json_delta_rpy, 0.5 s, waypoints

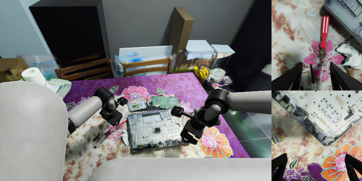R 349 -177 129, 7 8 -99, 81 -59 0, 89. L 447 175 59, 10 -10 -99, -63 -78 1, 42. Base. Camera 66 58 695, 69 0 -72, 0 -100 0

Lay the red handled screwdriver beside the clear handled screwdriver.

{"right": {"position": {"x": 0.2, "y": -0.2, "z": -0.1}}, "left": {"position": {"x": 23.0, "y": -31.2, "z": -0.4}, "rotation": {"roll": -1.2, "pitch": -2.9, "yaw": -2.7}}}
